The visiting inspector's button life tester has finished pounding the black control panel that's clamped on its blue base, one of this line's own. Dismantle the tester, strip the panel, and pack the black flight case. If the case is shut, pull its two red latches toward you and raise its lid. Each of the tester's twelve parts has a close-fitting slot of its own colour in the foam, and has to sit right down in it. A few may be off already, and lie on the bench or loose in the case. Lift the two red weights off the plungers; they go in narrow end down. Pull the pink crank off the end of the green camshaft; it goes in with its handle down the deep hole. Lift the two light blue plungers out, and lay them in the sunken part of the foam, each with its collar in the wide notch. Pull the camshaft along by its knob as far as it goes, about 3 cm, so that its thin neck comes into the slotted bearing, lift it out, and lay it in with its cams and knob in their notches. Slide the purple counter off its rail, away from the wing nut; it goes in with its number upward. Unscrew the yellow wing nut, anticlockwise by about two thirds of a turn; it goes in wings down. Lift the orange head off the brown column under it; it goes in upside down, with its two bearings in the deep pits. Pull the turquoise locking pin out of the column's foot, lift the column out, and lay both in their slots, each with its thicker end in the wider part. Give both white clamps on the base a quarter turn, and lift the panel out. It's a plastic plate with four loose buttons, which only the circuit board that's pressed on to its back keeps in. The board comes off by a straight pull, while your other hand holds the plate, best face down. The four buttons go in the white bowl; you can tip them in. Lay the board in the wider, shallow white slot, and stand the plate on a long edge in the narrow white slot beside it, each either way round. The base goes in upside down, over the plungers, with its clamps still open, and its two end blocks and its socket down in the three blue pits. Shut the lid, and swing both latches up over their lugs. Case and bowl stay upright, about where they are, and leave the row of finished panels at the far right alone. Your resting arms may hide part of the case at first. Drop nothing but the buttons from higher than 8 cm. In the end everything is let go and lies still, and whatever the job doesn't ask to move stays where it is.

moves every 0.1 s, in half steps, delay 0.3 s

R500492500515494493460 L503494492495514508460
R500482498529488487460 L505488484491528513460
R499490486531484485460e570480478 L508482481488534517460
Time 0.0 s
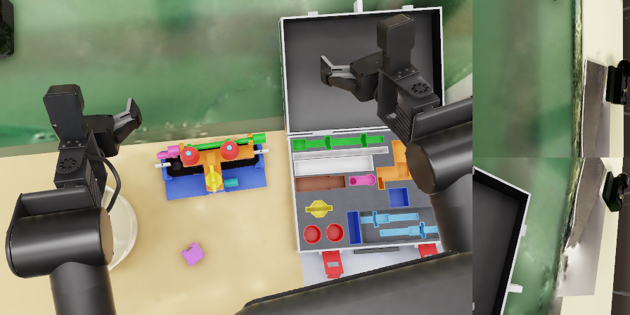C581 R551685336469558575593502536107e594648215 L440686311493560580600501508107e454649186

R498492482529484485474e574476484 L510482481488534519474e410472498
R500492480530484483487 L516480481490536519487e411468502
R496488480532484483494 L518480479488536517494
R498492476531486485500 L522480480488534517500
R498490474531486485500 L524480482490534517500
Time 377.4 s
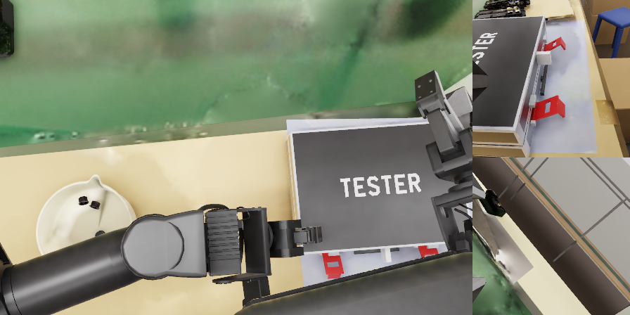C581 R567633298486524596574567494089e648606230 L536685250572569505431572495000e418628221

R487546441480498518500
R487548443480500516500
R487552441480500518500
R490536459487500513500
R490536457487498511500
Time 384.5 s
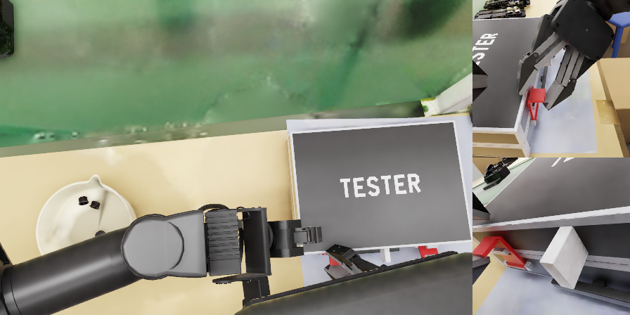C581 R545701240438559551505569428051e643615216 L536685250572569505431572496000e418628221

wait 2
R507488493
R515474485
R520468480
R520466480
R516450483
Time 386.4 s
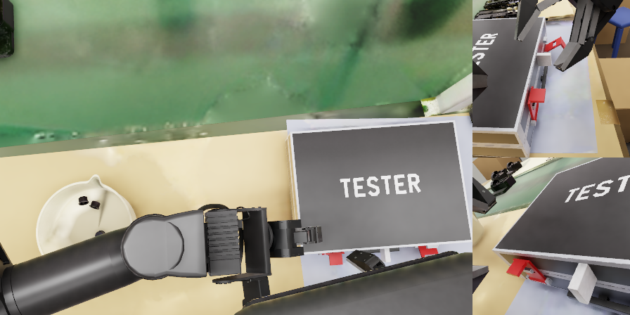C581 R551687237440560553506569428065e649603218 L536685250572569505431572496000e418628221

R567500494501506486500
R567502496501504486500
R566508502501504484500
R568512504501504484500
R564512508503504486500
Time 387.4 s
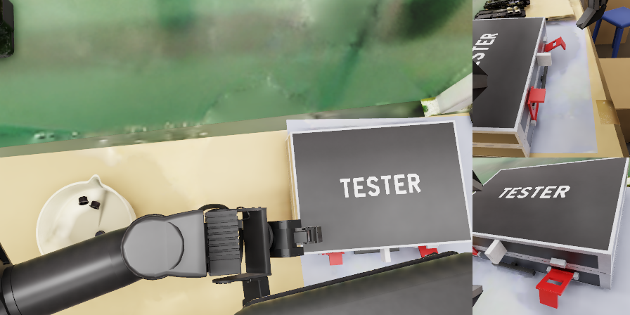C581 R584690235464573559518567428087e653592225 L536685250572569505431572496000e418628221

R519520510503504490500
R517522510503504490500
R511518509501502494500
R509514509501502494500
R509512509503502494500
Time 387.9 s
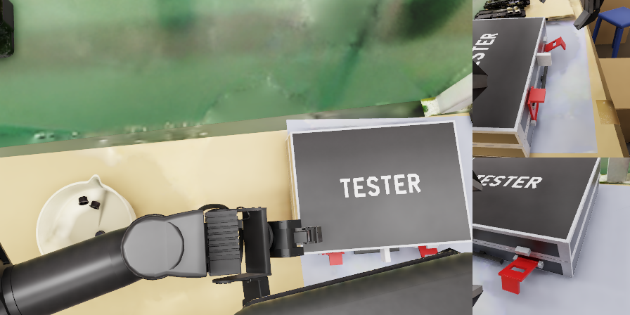C581 R591695237473575560522566428087e653593224 L536685250572569505431572496000e418628221

R507510507503502494500
R507510507
R505510507502502496500
R506506505e499504488
hold
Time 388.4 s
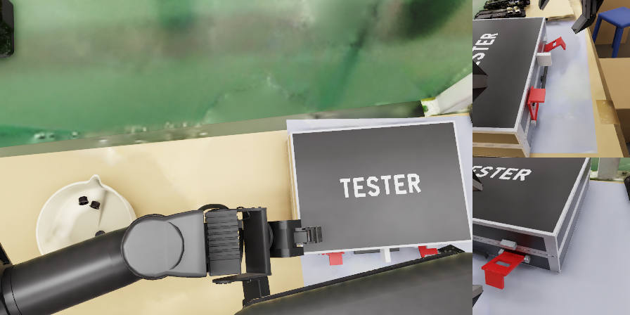C581 R593698238477576561524565428087e652595222 L536685250572569505431572496000e418628221

hold
hold
hold
hold
R495522506500500500512
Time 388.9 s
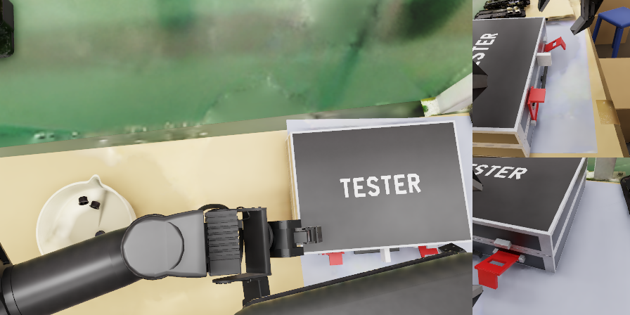C581 R594699238478575562525566429087e652597220 L536685250572569505431572496000e418628221

R493544511500500500512
R493550515500500500508
R492544517
R492532519
R492526521
R497512510502500500484
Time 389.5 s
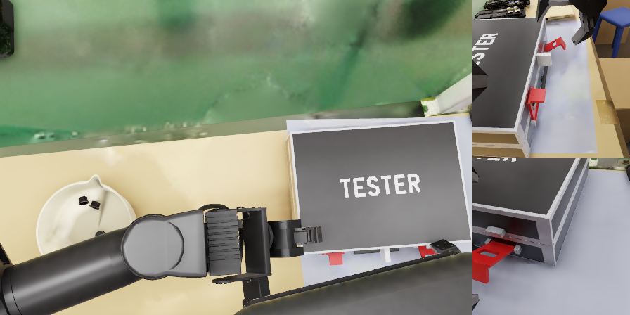C581 R593708240478576561525565428098e650601218 L536685250572569505431572496000e418628221

R500500500502500500484
R506488497498500500477
R510486495494500499482
R514482499496500498472
R515482507498500498476
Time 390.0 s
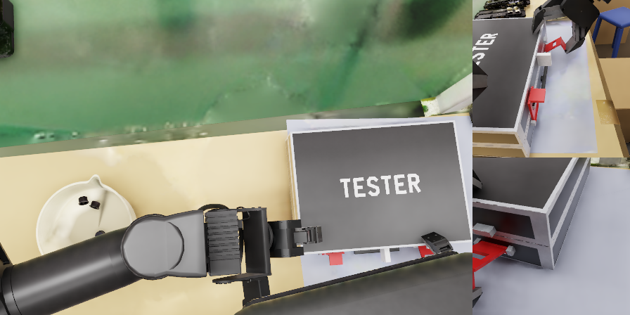C581 R592710243478575562525566429087e649603217 L536685250572569505431572496000e418628221

R513482513500500498469
R509484517504500498474
R508484521506500499466
R506482525506500499470
R504486526514498499463
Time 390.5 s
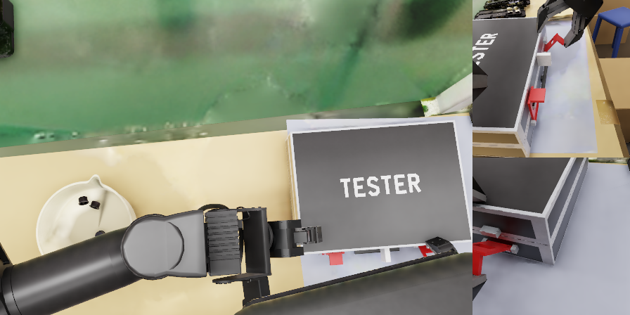C581 R594706241478578558524562426065e651599220 L536685250572569505431572496000e418628221

R504490528522498500467
R502494526518500500471
R502496522510500499476
R502494522508500499479
R502496518506500499479
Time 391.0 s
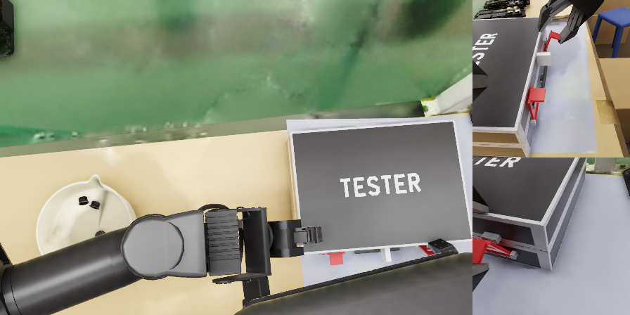C581 R594704241478574563524567430047e651599219 L536685250572569505431572496000e418628221

R502494518506500499513
R502494518504500498513
R501494516504500500511
R499496508
R499498506
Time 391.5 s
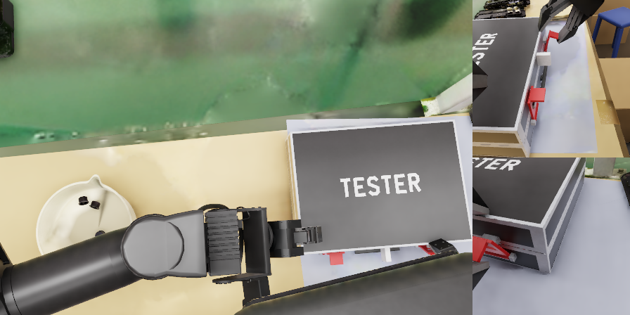C581 R594704243479573565525568431055e651599219 L536685250572569505431572496000e418628221

R502498504
R500498504
R502484496
R505470488
R505460484
R504460482
R506448478e509464513
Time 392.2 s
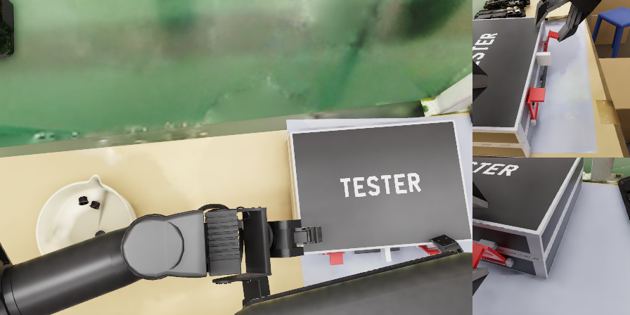C581 R595701242479573565525569432059e652597221 L536685250572569505431572496000e418628221

R506432480
R503456484
R501488488
R502500496
hold
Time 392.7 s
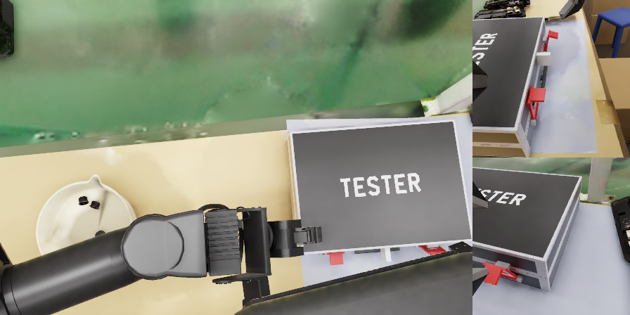C581 R596688240478572566524570433059e653590224 L536685250572569505431572496000e418628221

hold
R500502496
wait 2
R500530502496500500508
R499560506492500499508
R499568516492500497506
R498568520494500499500
R494552524
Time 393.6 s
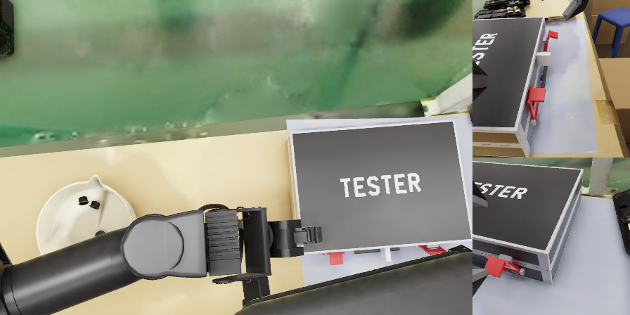C581 R596694239478575563525566429065e653591223 L536685250572569505431572496000e418628221

R494536528
R494518520502500500484
R499506508500500500484
R500500502500500500485
R500498500498500500492
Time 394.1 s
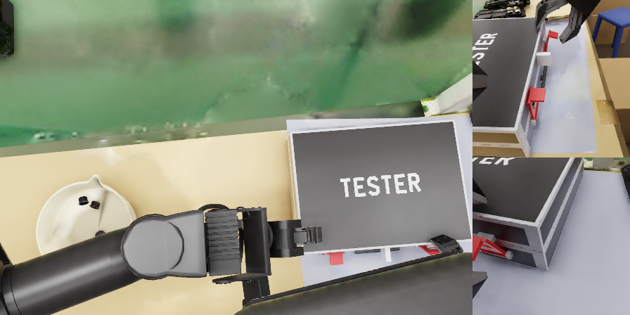C581 R595705243478576561525565428059e652597220 L536685250572569505431572496000e418628221

R500498500498500500490
R500498500498500500491
R500496502500500498488
R500496502500500498488
R500496502500500500486
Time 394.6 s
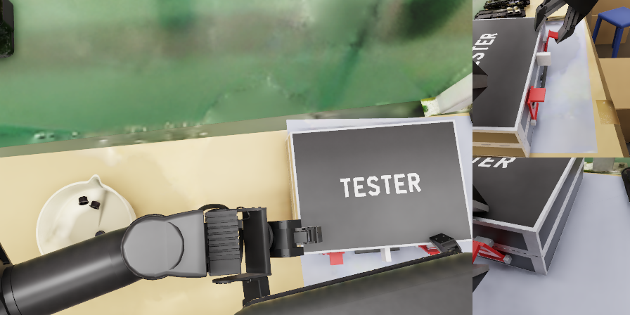C581 R595705244478576561525564428051e652597220 L536685250572569505431572496000e418628221

R500494504500500500488
R499496506508500501479
R499498508516500501481
R499500506512500501485
R500504504502500500488
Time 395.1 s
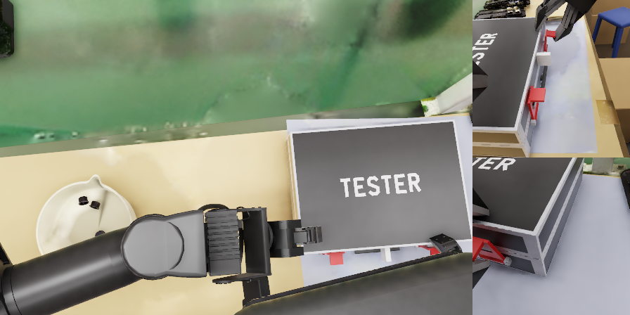C581 R595703244479576562526565429041e652597220 L536685250572569505431572496000e418628221

R500504504500500500489
R500502504500500500489
R500502504500500500525
R500504504500500500526
R500502504500500500520
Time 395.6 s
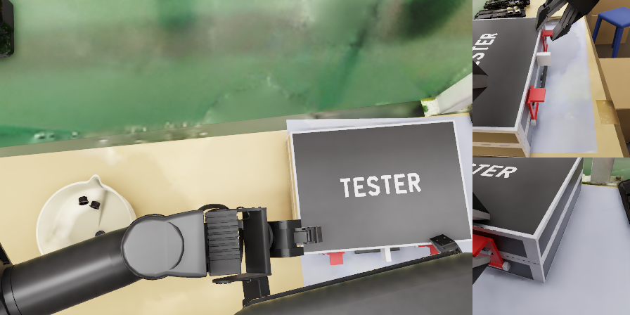C581 R595703244478572566525569432037e651598218 L536685250572569505431572496000e418628221

R500500502500500500505
hold
hold
hold
R503486492
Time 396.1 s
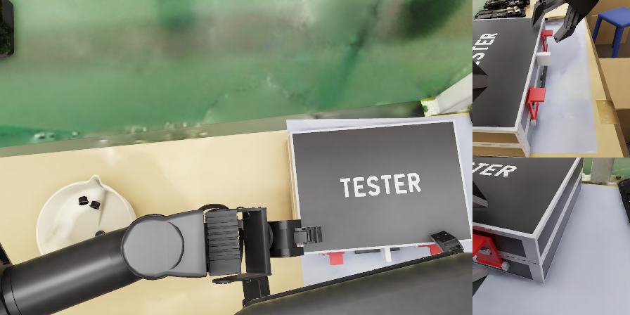C581 R595704245478572566525569432060e651598219 L536685250572569505431572496000e418628221

R505472484
R508466477
R508464477
R506446480
R503428484
R501454490
R501488494
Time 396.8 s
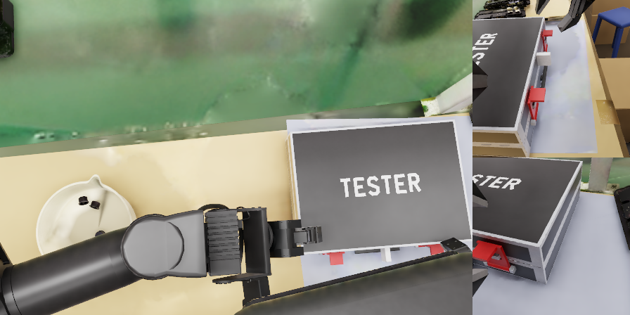C581 R596694241478572566525570433060e653593222 L536685250572569505431572496000e418628221

hold
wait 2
R502472498 L500454500500498500520
R500442498 L500408500500498500520
R498448498 L504428504500500498516
R498468498 L501476506
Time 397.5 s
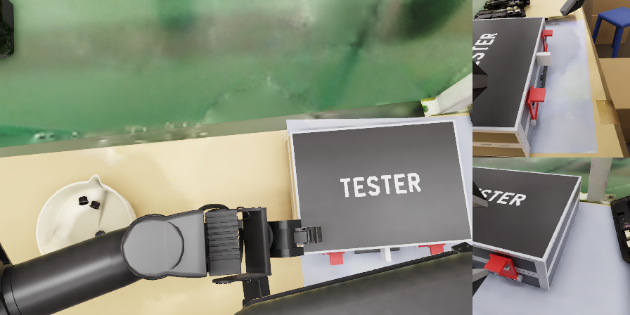C581 R597686240479572566525569432060e654588227 L536683250571570505430571494004e418627221

R500478500
R498482500
R500484498
R500486498
R500486498
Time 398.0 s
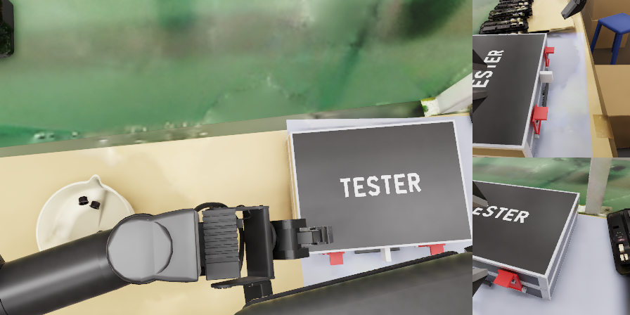C581 R596677240478572566525569432060e653584234 L536674250572569505431572495020e416625222

R500486498
R500492498
hold
hold
hold
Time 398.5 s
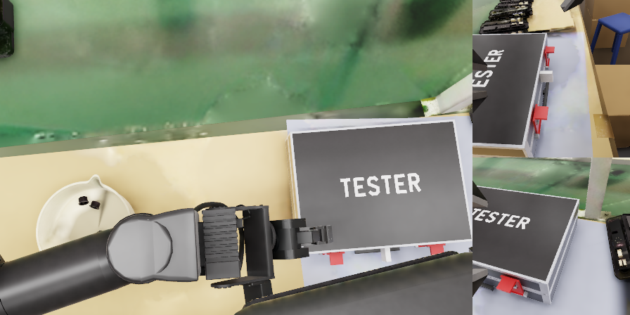C581 R596674240478572566525569432060e653582237 L536674250572570505431572494020e416625222

hold
hold
hold
hold
hold
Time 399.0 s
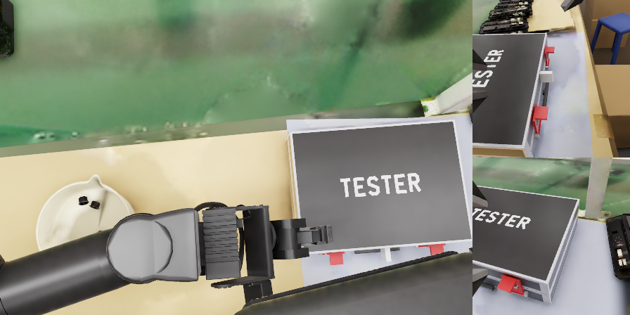C581 R596674240478572566525569432060e653582237 L536674250572569505431572495020e416625222

hold
hold
hold
hold
hold
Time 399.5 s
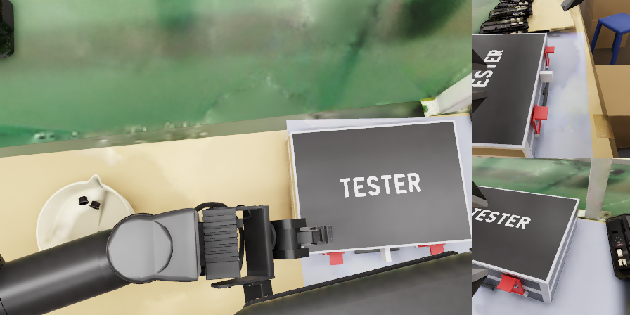C581 R596674240478572566525569432060e653582237 L536674250572569505431572495020e416625222

hold
hold
hold
hold
hold
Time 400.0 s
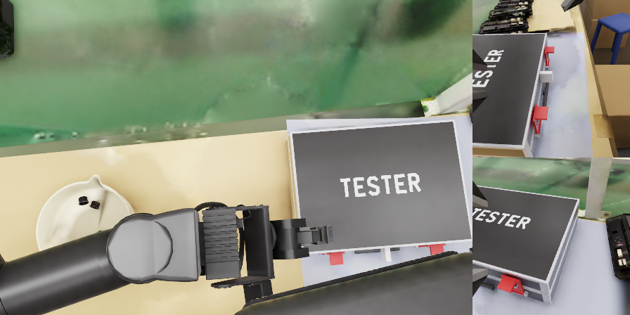C581 R596674240478572566525569432060e653582237 L536674250572569505431572495020e416625222

done
